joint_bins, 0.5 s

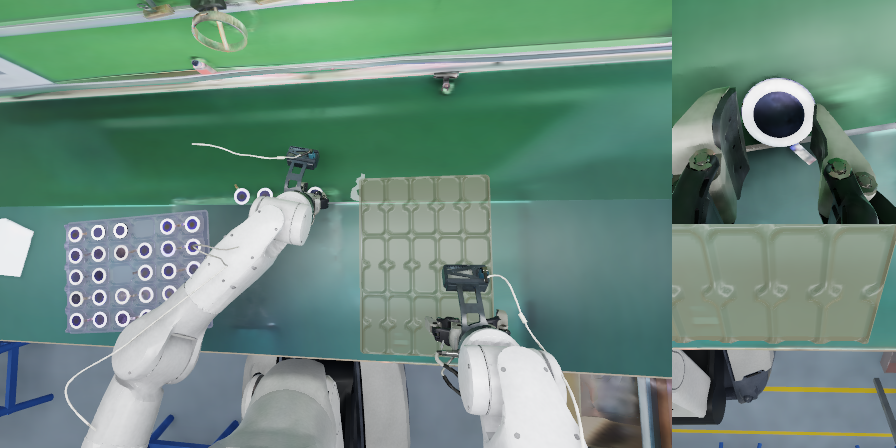R joints -99 71 77 -123 66 3 44, 310 -345 156, 8 0 -100, 1 -100 0, 124. L joints 23 -98 -21 -41 28 33 -66, 577 -28 12, 34 -5 -94, -17 -98 -1, 36. Camera 453 -205 835, 6 15 -99, 0 -99 -15

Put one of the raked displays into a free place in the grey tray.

128 128 128 128 128 128 128 255 123 161 130 69 128 143 102 51
